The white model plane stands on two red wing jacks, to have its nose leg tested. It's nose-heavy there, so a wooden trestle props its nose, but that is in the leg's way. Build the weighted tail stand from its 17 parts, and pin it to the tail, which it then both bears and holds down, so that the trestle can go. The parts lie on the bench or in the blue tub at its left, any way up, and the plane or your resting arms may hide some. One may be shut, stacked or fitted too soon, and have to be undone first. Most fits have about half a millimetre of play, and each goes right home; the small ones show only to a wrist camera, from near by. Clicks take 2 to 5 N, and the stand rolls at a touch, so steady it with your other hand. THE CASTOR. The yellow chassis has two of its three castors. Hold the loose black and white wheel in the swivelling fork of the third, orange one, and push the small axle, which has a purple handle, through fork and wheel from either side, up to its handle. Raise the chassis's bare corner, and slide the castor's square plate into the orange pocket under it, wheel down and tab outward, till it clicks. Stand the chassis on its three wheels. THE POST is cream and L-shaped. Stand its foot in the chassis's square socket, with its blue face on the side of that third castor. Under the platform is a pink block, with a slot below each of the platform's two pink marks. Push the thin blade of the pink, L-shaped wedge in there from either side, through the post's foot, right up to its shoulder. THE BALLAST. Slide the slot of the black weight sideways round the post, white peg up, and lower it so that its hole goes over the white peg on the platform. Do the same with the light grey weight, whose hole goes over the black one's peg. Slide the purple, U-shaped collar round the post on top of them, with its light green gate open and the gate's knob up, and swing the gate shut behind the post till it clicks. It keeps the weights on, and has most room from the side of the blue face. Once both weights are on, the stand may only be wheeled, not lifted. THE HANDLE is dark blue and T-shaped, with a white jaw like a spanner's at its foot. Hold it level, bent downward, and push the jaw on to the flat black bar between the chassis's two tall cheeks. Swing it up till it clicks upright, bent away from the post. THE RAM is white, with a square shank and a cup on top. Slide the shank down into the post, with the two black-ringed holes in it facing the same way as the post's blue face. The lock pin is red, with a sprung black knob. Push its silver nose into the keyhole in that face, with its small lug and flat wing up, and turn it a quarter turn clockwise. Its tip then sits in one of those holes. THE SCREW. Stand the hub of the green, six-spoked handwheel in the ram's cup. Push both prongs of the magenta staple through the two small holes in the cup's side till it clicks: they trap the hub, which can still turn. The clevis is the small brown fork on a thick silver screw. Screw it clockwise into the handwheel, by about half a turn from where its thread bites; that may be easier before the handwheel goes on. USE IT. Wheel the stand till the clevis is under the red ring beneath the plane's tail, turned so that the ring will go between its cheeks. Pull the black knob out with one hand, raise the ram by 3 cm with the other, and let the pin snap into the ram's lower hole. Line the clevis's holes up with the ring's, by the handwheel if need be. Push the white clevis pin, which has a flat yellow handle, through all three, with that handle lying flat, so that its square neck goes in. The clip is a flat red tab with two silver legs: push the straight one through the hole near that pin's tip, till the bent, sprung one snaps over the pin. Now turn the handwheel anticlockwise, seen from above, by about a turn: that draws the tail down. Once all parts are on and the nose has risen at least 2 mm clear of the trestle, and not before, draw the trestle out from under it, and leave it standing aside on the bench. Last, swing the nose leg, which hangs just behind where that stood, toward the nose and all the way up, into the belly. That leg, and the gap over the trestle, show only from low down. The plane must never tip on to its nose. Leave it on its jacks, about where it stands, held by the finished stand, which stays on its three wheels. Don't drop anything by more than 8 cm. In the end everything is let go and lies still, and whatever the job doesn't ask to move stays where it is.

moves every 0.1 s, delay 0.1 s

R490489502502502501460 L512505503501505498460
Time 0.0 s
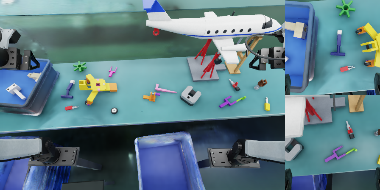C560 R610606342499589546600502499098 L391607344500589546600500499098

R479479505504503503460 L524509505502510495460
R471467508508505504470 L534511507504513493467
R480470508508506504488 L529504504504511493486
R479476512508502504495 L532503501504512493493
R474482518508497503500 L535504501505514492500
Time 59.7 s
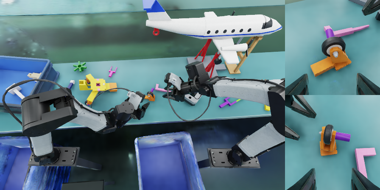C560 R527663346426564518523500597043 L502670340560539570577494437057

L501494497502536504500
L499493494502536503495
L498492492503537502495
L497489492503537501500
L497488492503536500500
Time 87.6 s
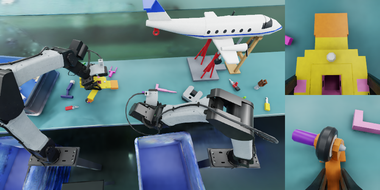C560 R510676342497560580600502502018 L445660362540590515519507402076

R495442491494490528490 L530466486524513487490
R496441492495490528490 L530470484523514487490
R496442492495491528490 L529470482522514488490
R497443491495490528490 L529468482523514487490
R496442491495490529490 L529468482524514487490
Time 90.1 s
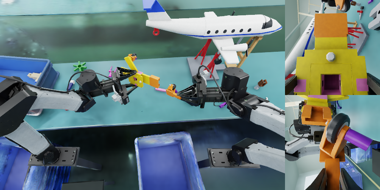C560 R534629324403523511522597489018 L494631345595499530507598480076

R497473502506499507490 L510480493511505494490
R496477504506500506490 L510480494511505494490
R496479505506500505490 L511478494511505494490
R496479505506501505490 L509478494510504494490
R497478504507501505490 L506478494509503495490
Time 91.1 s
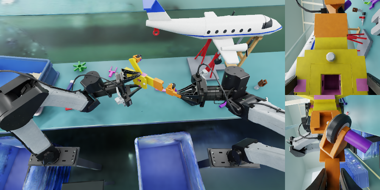C560 R534627325402518509516598487018 L499631344597494523509599488076

R498481502507502503490 L500486497504501497490
R499483503506502502490 L499489498503500498490
R499488503504501501490 L499490499
R498493502 L499491499
R499498501 L499492499
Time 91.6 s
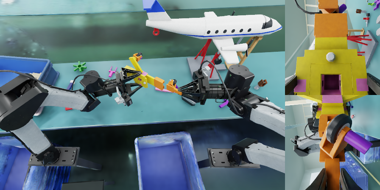C560 R534622325402514511514599493018 L499629343597492522511599492076

L499494500
L500498501
hold
hold
hold
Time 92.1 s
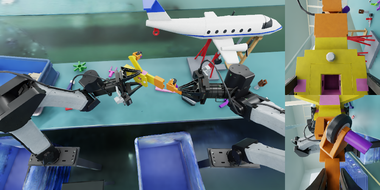C560 R534622326402514512514599493018 L499627343597490522512599493076

hold
R497499500
R494498501501499500490
R494499502
R496502504
R497502504
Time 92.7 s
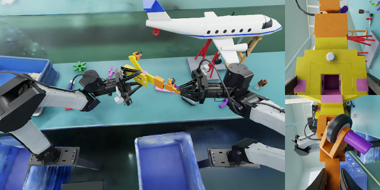C560 R532621325402514510514599494018 L499627343597490522512599493076

R497501503
R498500503
R499501503
R500501503
R500501502
R500501502
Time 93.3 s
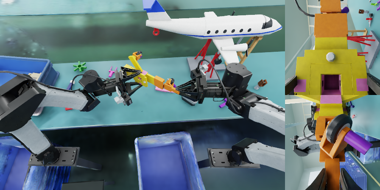C560 R532621326402515510514599494018 L499627343597490522512599493076

R500501502
hold
hold
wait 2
R502500502499501501490
R503500504
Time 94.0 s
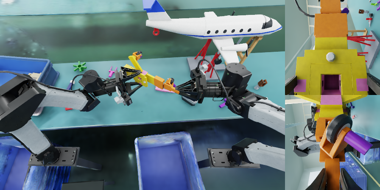C560 R531621326402514511514599495018 L499627343597490522512599493076

R502502503
R502503501
R502502500
R502501500
R502501500
R502501500
R502501500
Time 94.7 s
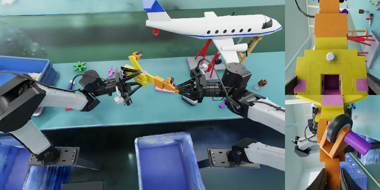C560 R531621327402514511513599495018 L499627343597490522512599493076

R501501499
R501501498
R500501498
R500501498
hold
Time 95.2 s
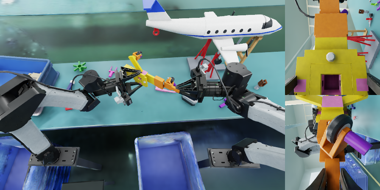C560 R532621327402514511513599494018 L499627343597490522512599493076

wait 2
R499501499
R498502499
R498502499
R498502500
R498503501
R497503501
R497504502
R497504502
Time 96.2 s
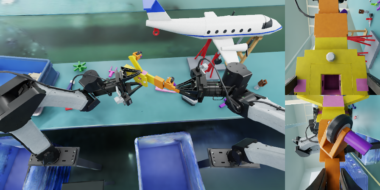C560 R532621327401513511512599494018 L499627343597490522512599493076

R497504502
R496503502
R496503502
R496503502
R495502502
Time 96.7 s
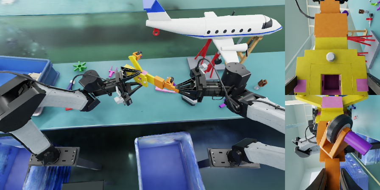C560 R531621328401513511512599494018 L499627343597490522512599493076

R495502502
R496502502
R496501502
R496500502
R496501502
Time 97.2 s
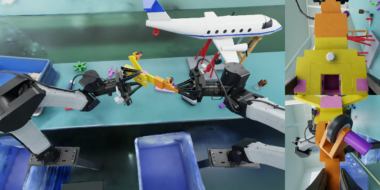C560 R531622328401513511513599493018 L499627343597490522512599493076

R497500501
R498499501
hold
hold
hold
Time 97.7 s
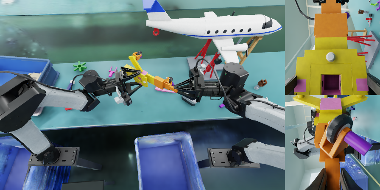C560 R530622328402514512513599493018 L499627343597490522512599493076

R497500502499500501490
R494500503
R493501505
R493500505
R492500506
R492500506
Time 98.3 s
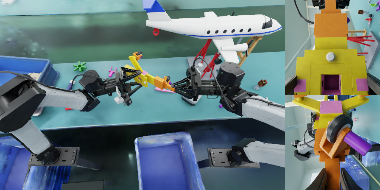C560 R528623330402513512512599493018 L499627343597490521511599493076

R493500506 L501499497500502500490
R494500507500502500490 L502498493500503499490
R494501507 L503497490501504499490
R495501508 L504497488501505499490
R498501510500504499490 L507496480502509499490
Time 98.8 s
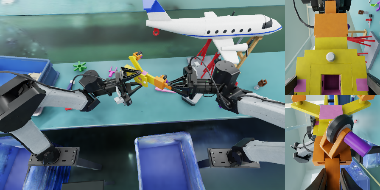C560 R525623332402513512512599493018 L499627343597490521512599493076

R499501511500505499490 L510495473502513499490
R500501510500505499490 L510495471502514499490
R500502510500505499490 L510495471502513499490
R500502510500505499490 L510495472502513499490
R500502508500504499490 L508496477502511500490
R500502507500503499490 L506497481502509500490
R500501506 L505497484501508500490
R500501505 L504498487501506500490
R500501504500502500490 L503498490501505500490
R500501503 L502499492500504500490
R500501502499501500490 L501499495500503500490
L500500497500502500490
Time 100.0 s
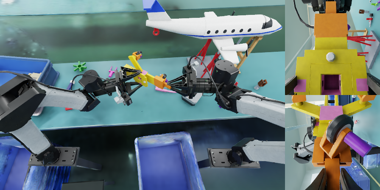C560 R524623333402513512512599493018 L499626343597490522512599493076

L500500497
L501500497
L501500497
L501500497
L501500497
L501500497
L501500497
L501500496
L501500497
L501500497
L501500497
L501499496
L501499497
R501500500 L501499497
R502500500 L501499497
R502500500500500500514 L501499497
R502500500500500500511 L501499497
R502500500500500500507 L501499498
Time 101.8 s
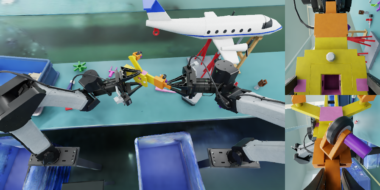C560 R524623333402513513512599492025 L499627342598490519512599493076

R502500498 L498499505500497500490
R501500497 L496499510500494499490
R501499496 L496499511500494499490
R501499497500498500521 L497499510499494499490
R501500497500498500521 L497500508499495500490
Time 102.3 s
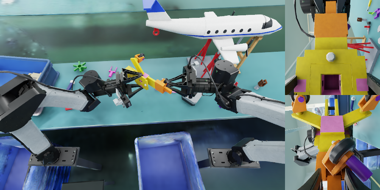C560 R524623334402513514512599492034 L500627340598490516511599493076

R500499496500498500509 L498500506500497500490
R500499497 L499500503
R500499498
R500498498
R500498499 L499501502500499500490
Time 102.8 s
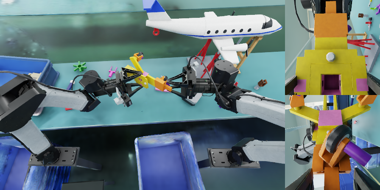C560 R524623333402513512512599491049 L500626341598490519512599493076

L498501503499498500490
R512498495500499500500 L499501503
R524498491500497500500 L499501502
R533496492 L499501501
R535499491501498501500
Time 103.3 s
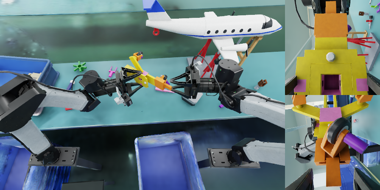C560 R529621332402513512512599490049 L500626342597490521512599493076

R527503492501499500500
R519505493501500500500
R510507495
R506511496
R503513497
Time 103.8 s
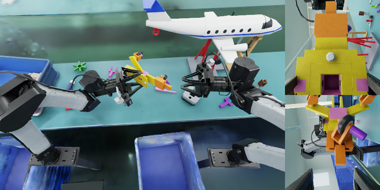C560 R537618331401511513511599494049 L500626342597490521512599493076

R503513497497500499500
R503512498497500499500 L500501499493501505490
R503512498497500499500 L500500498485501509490
R502509499 L501495504482500509490
R501506499 L503481510485498504490
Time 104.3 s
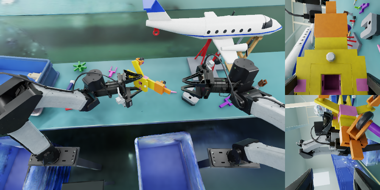C560 R538620331401512512511599493049 L499635342598506521499597476076

R500504500 L504482515486497503490
R500502500 L503493515484497505490
L502500512482498506490
L502501511482498506490
L502502509482498506490
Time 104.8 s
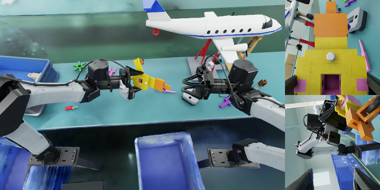C560 R538621331401512512511599492049 L499638348594527523488585449076

L502505508482498506490
L500509506481497507490
L499512505480497507490
L498512503480497508490
L498510502480497507490
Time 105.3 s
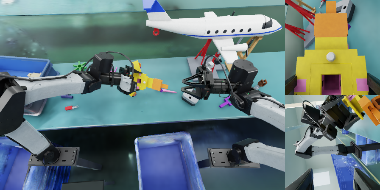C560 R538621331401512512511599492049 L497644350587546519481565427076

L496507500480497507490
L495506499480496507490
L495506497479496507490
L494505496479496506490
L493504493479496506490
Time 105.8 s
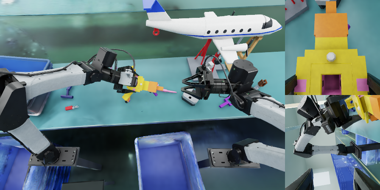C560 R538621331401512512511599492049 L492649350576564511481538410076

L492503492479495506490
L494500491480495506490
L495498492481495505490
L498502495485497503490
L501506496489498500490
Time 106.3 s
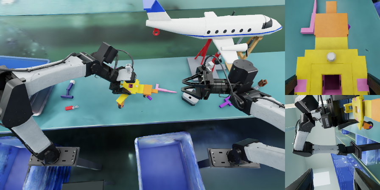C560 R538621331401512512511599492049 L487650348566575500487512402076

L503510496492500499490
L503511493492501500490
L503511493492501500490
L502511493492501500490
L502510493492501499490
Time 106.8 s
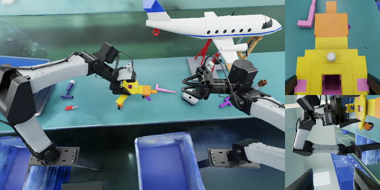C560 R538621331401512512511599492049 L486653348564577498490506401076

L502509493493501499490
L503506492494502499490
L503505492494502498490
L504504492494503498490
L504504491494503498490
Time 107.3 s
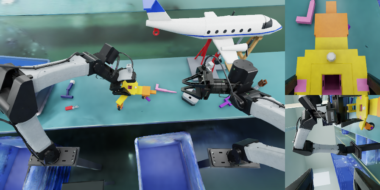C560 R538621331401512512511599492049 L486655349563578497492504400076

L504504492495503498490
L504502492495503497490
L504501492495503497490
L503499493496502497490
L503498496498502498490
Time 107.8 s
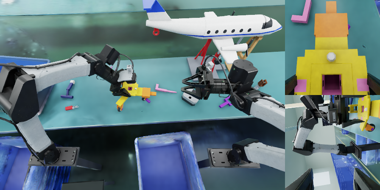C560 R538621331401512512511599492049 L486656347563577494491500400076

L502498498
hold
hold
hold
hold
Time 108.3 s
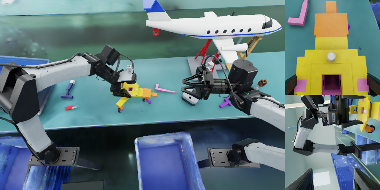C560 R538621331401512512511599492049 L486656346564576492489498401076

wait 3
L500503502
L501506503502500500490
L500508504
L500509504
L498510502
L497512501
L496513500501499502490
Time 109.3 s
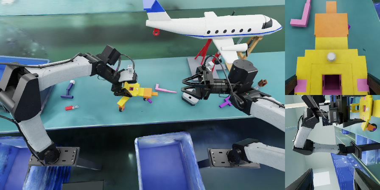C560 R538621331401512512511599492049 L487657348565576493489500401076

L495513499
L494513498
L493514497499499503490
L493514497499499503490
L493514497499499503490
L493513497499499503490
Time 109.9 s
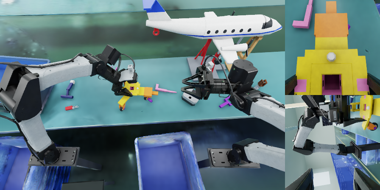C560 R538621331401512512511599492049 L488657348566575494489501401076

L494511498499499503490
L496506500
L498503500
hold
hold
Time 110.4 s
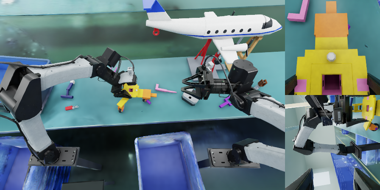C560 R538621331401512512511599492049 L486660348564577493490500401076

hold
hold
L499500500500500500514
L499500500500500500506
hold
hold
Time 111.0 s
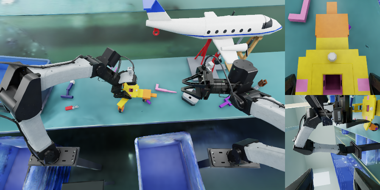C560 R538621331401512512511599492049 L487660348564576494490501401083

hold
hold
hold
L499500499500500500517
L499501499500500500517
L500500499500500500508
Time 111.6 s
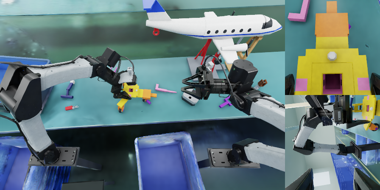C560 R538621331401512512511599492049 L486660348564577494490500401093

hold
L501498501
L501498500
L501498501
hold
L490488499499500501500
L479478497498501501500
L476467502501500499500
L482457510506500496500
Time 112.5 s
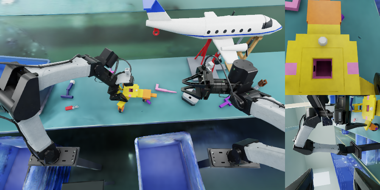C560 R538621331401512512511599492049 L481660346561579490491494401097

L487461517507498496500
L488468523508496496500
L483475528507493498500
L477477531506490499500
L473476534507488499500
